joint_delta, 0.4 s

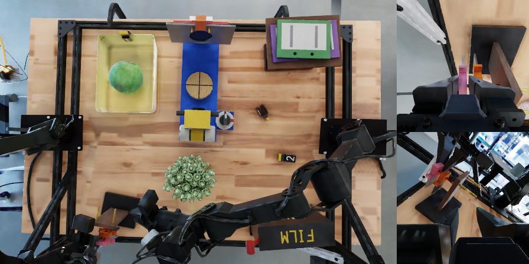R joints 26 140 112 3 24 -25, -229 175 138, 0 92 -40, 81 23 53, 24. L joints -69 100 75 -54 -14 -58, -318 293 108, -9 -27 -96, 99 -16 -5, 12. Camera -14 -5 737, 3 2 -100, 2 -100 -2

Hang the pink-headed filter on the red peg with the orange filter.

R500500500500500500501 L506489487503501506488
